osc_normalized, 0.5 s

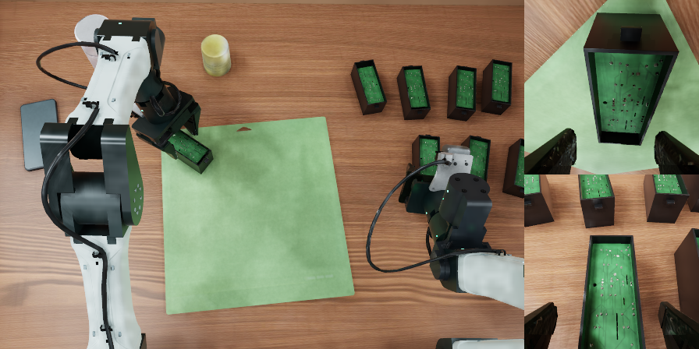R 346 -273 49, 83 -11 -55, -13 -99 0, 73. L 404 186 69, -24 -27 -93, 80 -59 -3, 48. Camera 45 49 863, 35 -1 -94, -2 -100 1

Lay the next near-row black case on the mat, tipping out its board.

[-0.001, -0.002, -0.039, 0.000, 0.006, 0.001, -0.56, 0.006, -0.001, 0.102, -0.006, -0.001, -0.003, -0.01]
